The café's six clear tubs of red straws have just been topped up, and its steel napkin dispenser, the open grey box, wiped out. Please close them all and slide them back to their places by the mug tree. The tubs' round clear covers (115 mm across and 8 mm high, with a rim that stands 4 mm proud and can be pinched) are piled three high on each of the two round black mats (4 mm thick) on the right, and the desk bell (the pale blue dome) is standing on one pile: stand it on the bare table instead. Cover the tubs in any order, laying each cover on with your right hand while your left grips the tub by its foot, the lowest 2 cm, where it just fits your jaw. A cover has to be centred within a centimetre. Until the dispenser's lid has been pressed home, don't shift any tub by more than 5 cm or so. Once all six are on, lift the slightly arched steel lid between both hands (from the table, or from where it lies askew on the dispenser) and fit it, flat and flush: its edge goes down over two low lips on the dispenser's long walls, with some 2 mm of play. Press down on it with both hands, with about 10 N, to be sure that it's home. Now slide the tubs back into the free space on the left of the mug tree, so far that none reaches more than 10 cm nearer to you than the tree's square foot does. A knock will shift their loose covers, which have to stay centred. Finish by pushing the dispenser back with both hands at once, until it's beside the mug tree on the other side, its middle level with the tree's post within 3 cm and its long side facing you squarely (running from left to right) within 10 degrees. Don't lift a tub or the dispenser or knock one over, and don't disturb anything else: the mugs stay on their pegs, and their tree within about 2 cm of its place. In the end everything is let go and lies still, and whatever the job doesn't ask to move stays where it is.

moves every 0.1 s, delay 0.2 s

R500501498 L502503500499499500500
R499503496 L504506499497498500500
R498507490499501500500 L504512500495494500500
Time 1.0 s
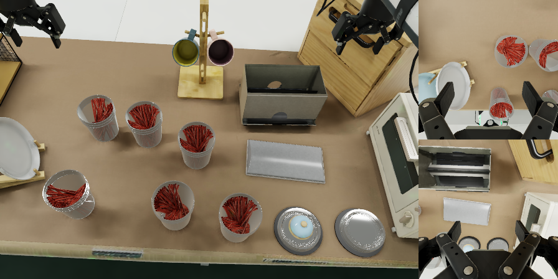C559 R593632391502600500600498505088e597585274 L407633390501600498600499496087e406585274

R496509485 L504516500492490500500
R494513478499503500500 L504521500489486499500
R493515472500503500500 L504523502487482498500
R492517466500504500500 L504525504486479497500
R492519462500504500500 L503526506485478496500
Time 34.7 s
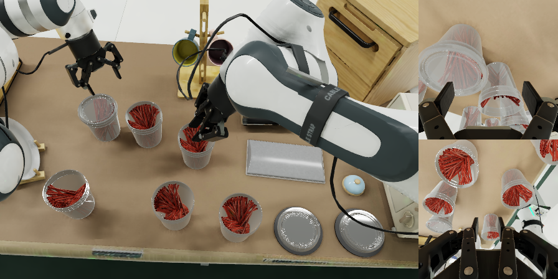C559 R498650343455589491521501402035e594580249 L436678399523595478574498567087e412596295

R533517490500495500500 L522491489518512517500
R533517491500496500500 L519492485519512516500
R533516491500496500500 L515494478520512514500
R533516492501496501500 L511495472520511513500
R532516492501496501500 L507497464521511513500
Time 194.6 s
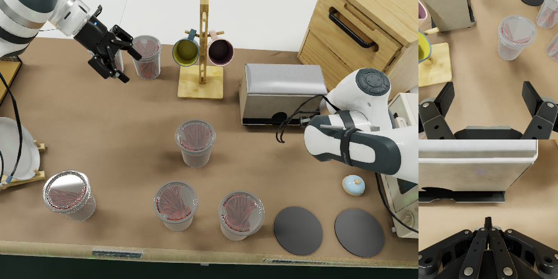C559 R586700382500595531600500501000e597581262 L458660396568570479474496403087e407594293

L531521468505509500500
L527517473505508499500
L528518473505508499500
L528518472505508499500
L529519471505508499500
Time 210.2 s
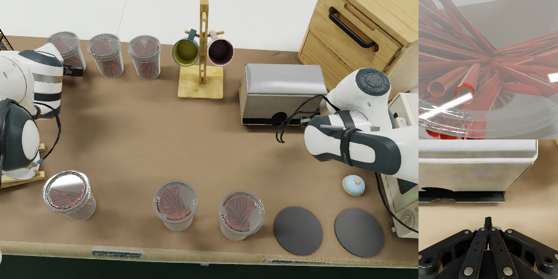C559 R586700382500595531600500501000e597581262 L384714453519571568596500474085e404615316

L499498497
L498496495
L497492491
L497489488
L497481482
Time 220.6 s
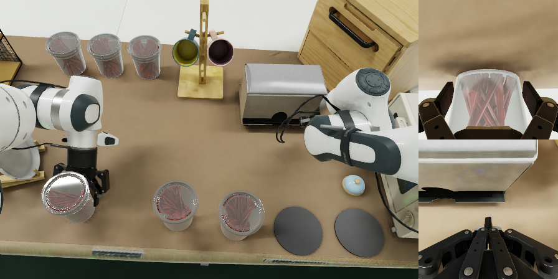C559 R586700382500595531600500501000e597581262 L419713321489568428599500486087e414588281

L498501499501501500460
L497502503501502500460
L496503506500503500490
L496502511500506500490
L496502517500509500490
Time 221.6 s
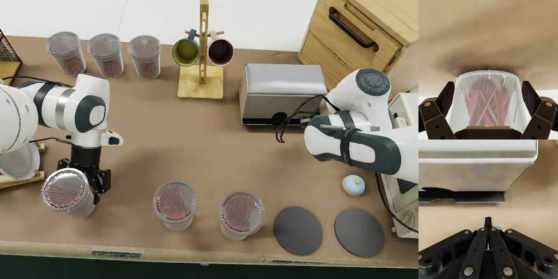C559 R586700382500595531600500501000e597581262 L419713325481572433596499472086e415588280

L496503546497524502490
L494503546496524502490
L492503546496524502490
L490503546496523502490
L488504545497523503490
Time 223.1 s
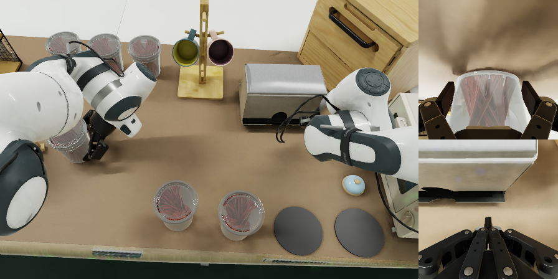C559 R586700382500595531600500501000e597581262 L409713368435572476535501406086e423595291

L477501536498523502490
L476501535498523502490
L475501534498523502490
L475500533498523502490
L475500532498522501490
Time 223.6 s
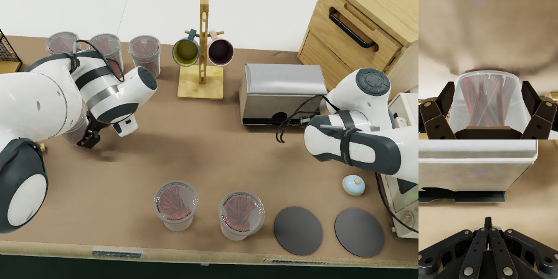C559 R586700382500595531600500501000e597581262 L404713382430571498504501400086e423595291

L475499532498521501490
L472500535498518501490
L471502538498517502490
L469502541498515502490
L474504533498511502490
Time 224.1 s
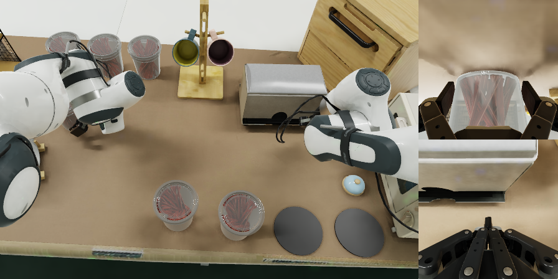C559 R586700382500595531600500501000e597581262 L399713395432571517477501403086e420595291

L476505534498507503490
L478505535499504503490
L481504532499502504490
L481504531499501504490
L481504529499500504490
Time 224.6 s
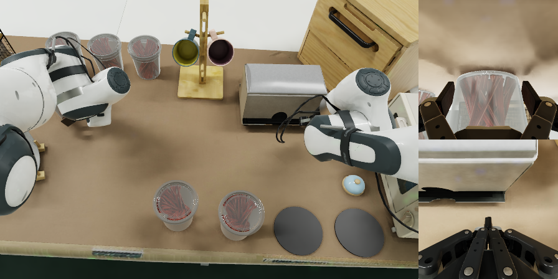C559 R586700382500595531600500501000e597581262 L393713406436572527462501408086e418596294

L481504527499500504490
L483504523499499503490
L484505520499499503490
L485505519499499503490
L485505518499498502490
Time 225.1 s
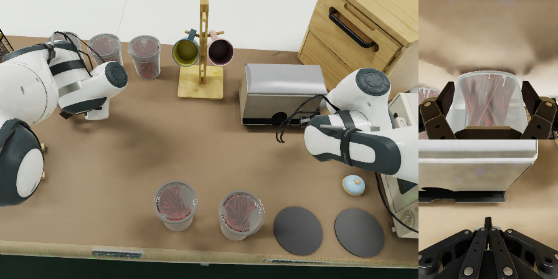C559 R586700382500595531600500501000e597581262 L391713412436572529460501408086e418598298

L485504517499498502490
L485504517499498502490
L485505516498498502490
L487505514498498502490
L488506511498498502490
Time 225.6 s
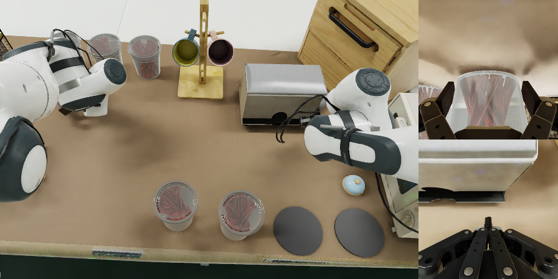C559 R586700382500595531600500501000e597581262 L389712415436571529459501409086e418600300

L490506509498497502490
L490506508498497501490
L490506507499497501490
L490505507499497501490
L491505506499498502490
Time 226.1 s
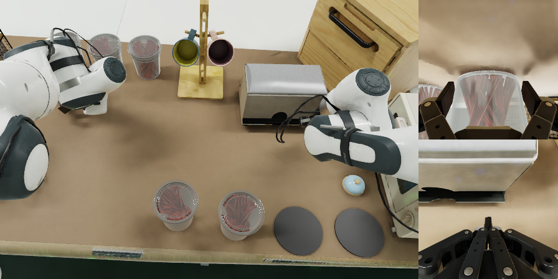C559 R586700382500595531600500501000e597581262 L388712417436571529459501409086e418601301

L493504504
L496503501
L499503499
L500503497
L501503496
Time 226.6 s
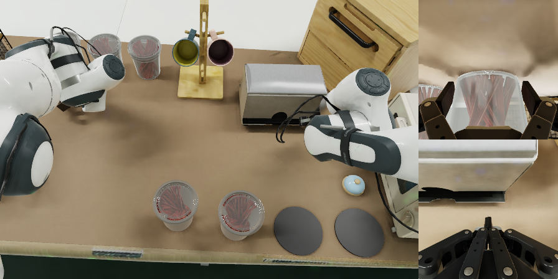C559 R586700382500595531600500501000e597581262 L386713420435570528460500408086e418603303

L501503496
L501503496
L501501496499499500514
L501500495
L501500496
L502499496
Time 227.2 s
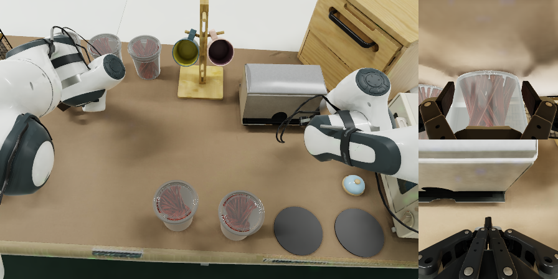C559 R586700382500595531600500501000e597581262 L386713420434570528461500408086e418603303

L504495497
L505490498
L509485497
L513481495
L518472493
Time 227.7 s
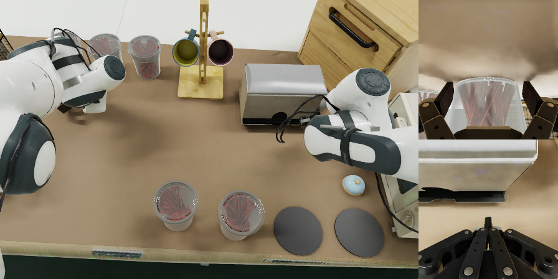C559 R586700382500595531600500501000e597581262 L386715419434571526462499408088e418603304

L521465491
L522454490
L522447488
L522438486
L521432485
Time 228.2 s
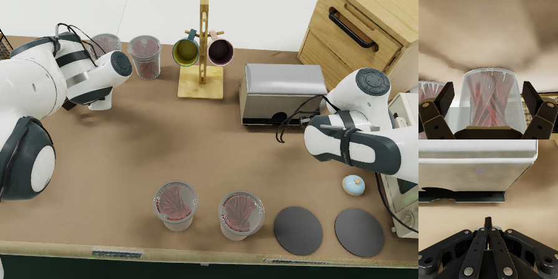C559 R586700382500595531600500501000e597581262 L391710418434570526462498408088e420602302

L523428481500498499500
L525427479500496499500
L530429474501492500500
L534433471501489500500
L539440465501483500500
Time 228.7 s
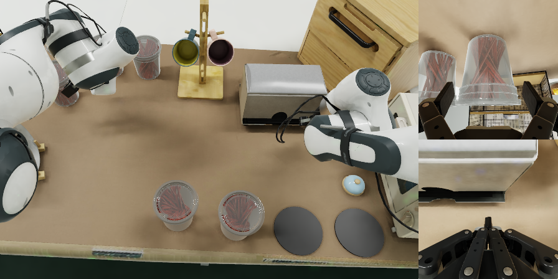C559 R586700382500595531600500501000e597581262 L398690414433571524464498407088e419595292

L542446463501479500500
L540456464502478501500
L537463468503478501500
L528473477503482502500
L526479480504481502500
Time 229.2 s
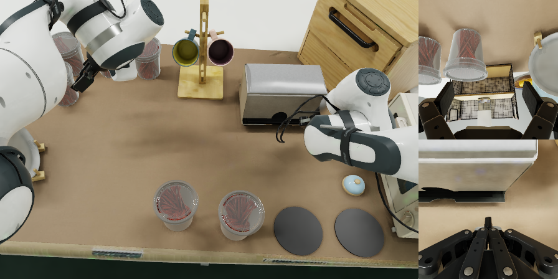C559 R586700382500595531600500501000e597581262 L414669399430571507486496401088e422592286

L527482479504480502500
L529485478503479502500
L531487478503480502500
L531489479504480502500
L530490479504480502500
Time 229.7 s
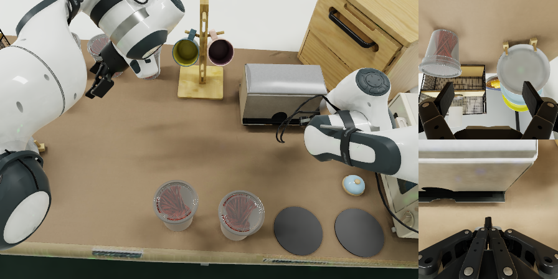C559 R586700382500595531600500501000e597581262 L425664388430571490510495401088e427595288

L530490479504480502500
L529490479504480503500
L529490480504480503500
L529490480504480503500
L529490480504480503500
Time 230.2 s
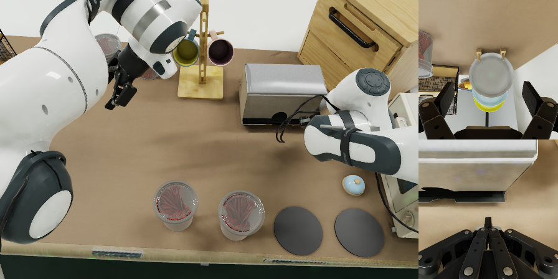C559 R586700382500595531600500501000e597581262 L437664377434570474532495406088e432599292

L529490480504480503500
L529490480504480503500
L529490480504480503500
L529490479504480503500
L528490479504480503500
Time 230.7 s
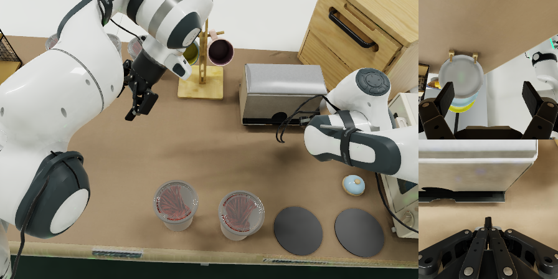C559 R586700382500595531600500501000e597581262 L449664367441570459553495416088e436603295

L527490479504480503500
L527491480504480503500
L526492480504480503500
L526494480503480504500
L525497480503481504500
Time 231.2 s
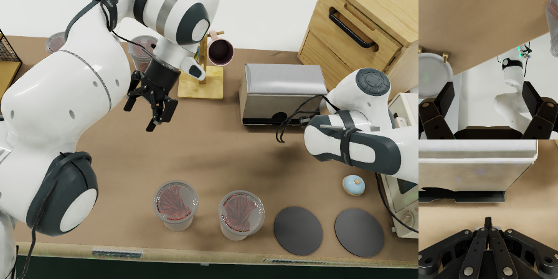C559 R586700382500595531600500501000e597581262 L461664357453570446571495430088e438605296

L524500480503481504500
L523504480503481504500
L521508478503481504500
L520513478504482504500
L520516479505482504500
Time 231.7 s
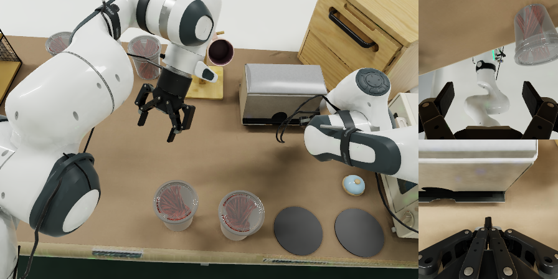C559 R586700382500595531600500501000e597581262 L472665349464569437584495446088e439605296

L520517478505482503500
L518515477505482503500
L510508482505486503500
L507506483505487502500
L507505485505487502500
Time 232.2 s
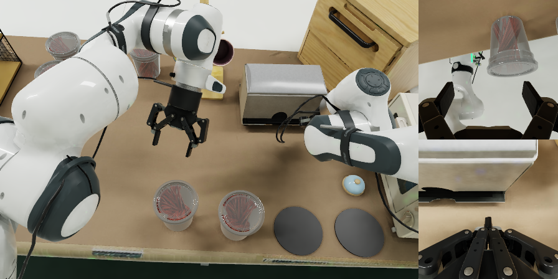C559 R586700382500595531600500501000e597581262 L483673341475567430593496464088e439604295

L507505486505488502500
L504503489505490502500
L502503490505491502500
L502502492506492502500
L501501492506492502500
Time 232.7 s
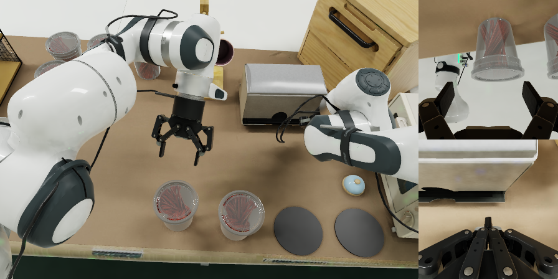C559 R586700382500595531600500501000e597581262 L488677336482567428596497474088e438602292

L501501492505492502500
L500500494505493502500
L500500494505493502500
L500500494505493502500
L499499495505494502500
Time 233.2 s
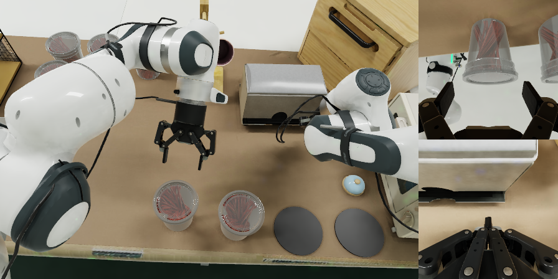C559 R586700382500595531600500501000e597581262 L490679334486567427598497479088e438601291

L497498497505495502500
L496497498505496501500
L496496499505496501500
L495496499505496501500
L495496500505496502500
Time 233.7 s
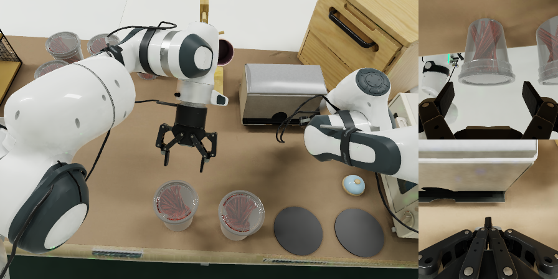C559 R586700382500595531600500501000e597581262 L491679332487567427598498481088e437600290

L495496499504497501500
L496497498503498501500
L497499498
L498501499
L498503500
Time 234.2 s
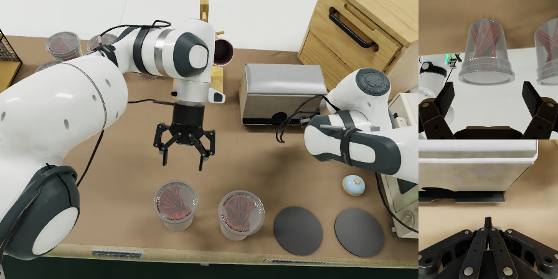C559 R586700382500595531600500501000e597581262 L490678332490570429599498485088e436598288

L499503502
L499502503
L500501503
L500501503
L501501503
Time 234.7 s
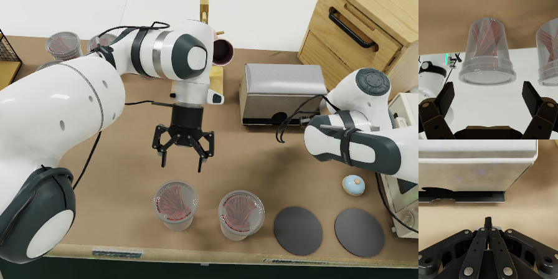C559 R586700382500595531600500501000e597581262 L490678332490570429599499485088e435597287

L501501503
L501501503
L501504502
L501507501
L501516499
L500524496
L499535491
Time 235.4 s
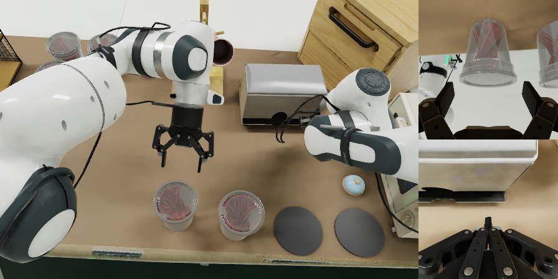C559 R586700382500595531600500501000e597581262 L490679332489570429599500485088e435597287

L498543486
L497547483
L496537485
L496534484
L497531484
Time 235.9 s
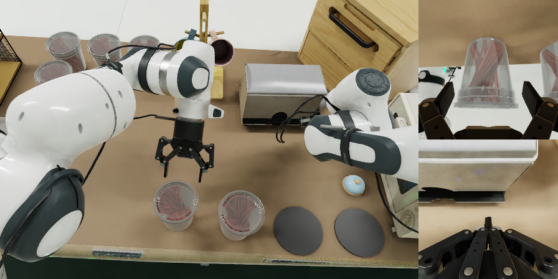C559 R586700382500595531600500501000e597581262 L490693330489570430599501485088e437599288

L497531482
L497530480
L497527478
L498523477
L498518476
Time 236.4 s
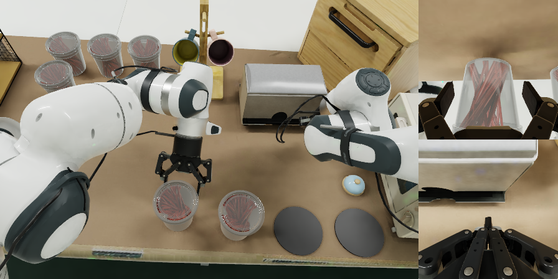C559 R586700382500595531600500501000e597581262 L489705326488570430599502484088e439599288

L499515475
L499511477499500497500
L500507479499499497500
L501502483499499496500
L501498486499499496500
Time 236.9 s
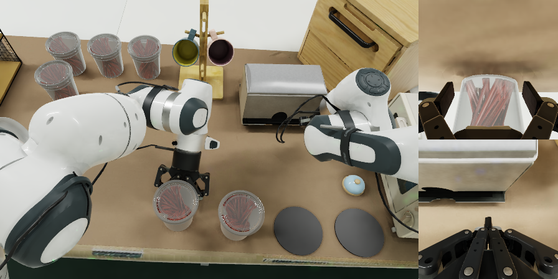C559 R586700382500595531600500501000e597581262 L487713320486570430599503483088e440599287

L501496487499498496500
L502495487499498496500
L502495487499498496500
L502495486499498496500
L503495486499498496500
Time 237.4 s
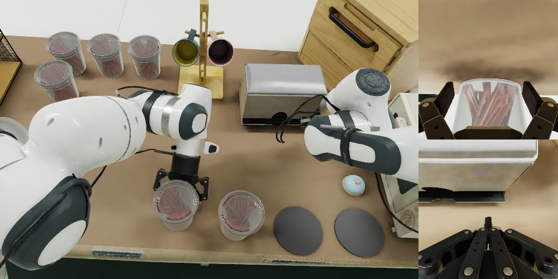C559 R586700382500595531600500501000e597581262 L487715319486570430598503483088e440599286

L503495485499498496500
L503495487499499496500
L503495488499499496500
L503495489499498497500
L502495490499498497500
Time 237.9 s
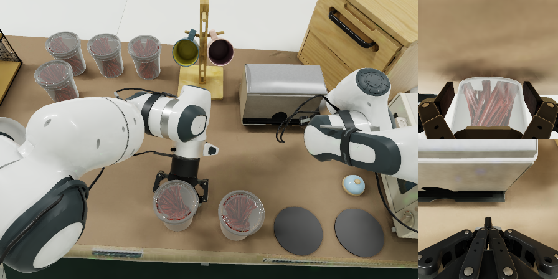C559 R586700382500595531600500501000e597581262 L487715317486570430598503483088e439598286

L502495491499498497460
L502495491499498497460
L502495492500499497460
L501496494500499497460
L499498499500501498460
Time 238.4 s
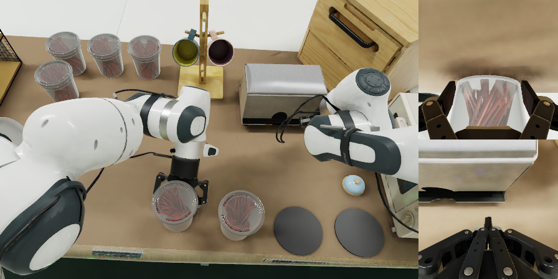C559 R586700382500595531600500501000e597581262 L487714316487570430599502484083e438597285

L498500503500502499460
L495501509500505500490
L492502514500507500490
L487502521500511501490
L484502528500514502490
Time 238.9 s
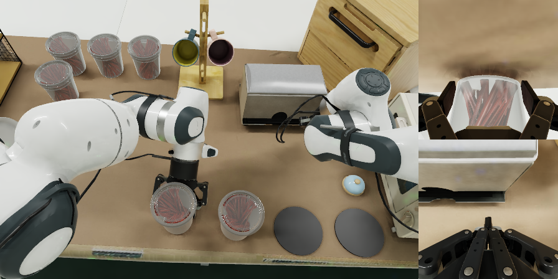C559 R586700382500595531600500501000e597581262 L487713314488570430598498482083e437596284

L481502534499517502490
L479502537498519503490
L478503540497521504490
L477503542497522504490
L477502542497523504490
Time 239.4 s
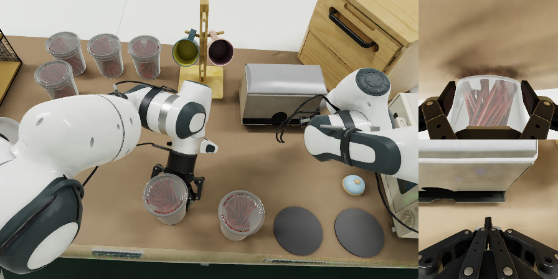C559 R586700382500595531600500501000e597581262 L482713322479573435594497466083e438598286

L477502542497523505490
L477501542497523505490
L477500542497522505490
L476500542497522505490
L475500541497522505490
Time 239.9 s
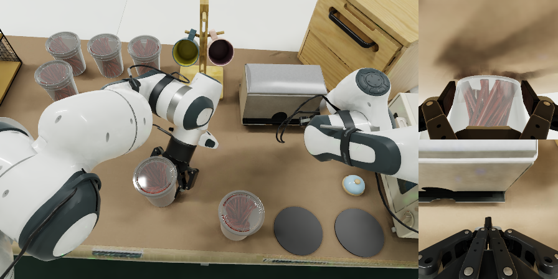C559 R586700382500595531600500501000e597581262 L474714334462573443582498442083e442602290

L475500541497522505490
L475500540497522505490
L475500540498522505490
L475500540498522504490
L476501541499521504490
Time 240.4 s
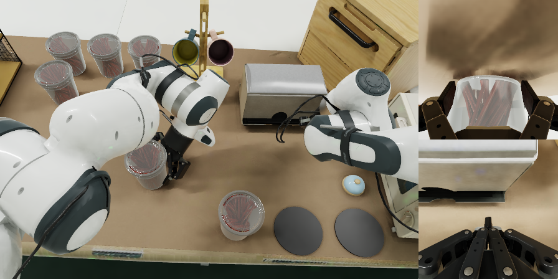C559 R586700382500595531600500501000e597581262 L466714347447573456563498422083e444605292

L476502543499521503490
L476502543499522503490
L475501543499522503490
L474501541500522504490
L473501540500522504490
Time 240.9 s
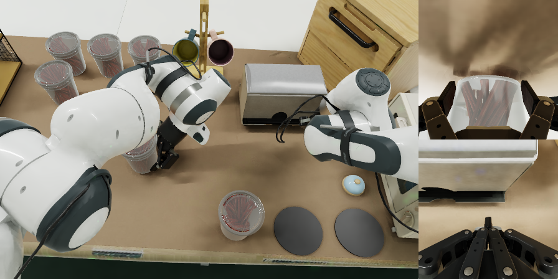C559 R586700382500595531600500501000e597581262 L459713359437572471540498409083e444606293

L472501538500522503490
L471500537500521503490
L470498536500521503490
L469497535500521503490
L469496534500522503490
